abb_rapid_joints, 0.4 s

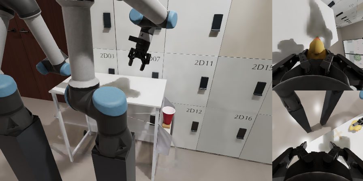R joints -201 -86 109 -91 -83 187, 423 -235 226, -31 25 -92, 50 86 6, 85. L joints -192 -61 133 -179 -134 -5, 454 106 81, 5 -73 -68, -27 -67 69, 64. Camera -460 -460 576, 85 22 -48, 24 -97 -1
T_ROB_R: MoveAbsJ [-200.6,-85.7,108.8,-90.5,-83.1,187.1], vmax, fine, tool0;
T_ROB_R: g_MoveTo 84.8;
T_ROB_L: MoveAbsJ [-192.5,-61.0,133.0,-179.2,-134.4,-5.3], vmax, fine, tool0;
T_ROB_L: g_MoveTo 64.0;

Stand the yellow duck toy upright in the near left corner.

T_ROB_R: g_MoveTo 84.9;
T_ROB_L: MoveAbsJ [-189.2,-64.3,146.2,-205.7,-106.5,-8.2], vmax, fine, tool0;
T_ROB_L: g_MoveTo 24.4;
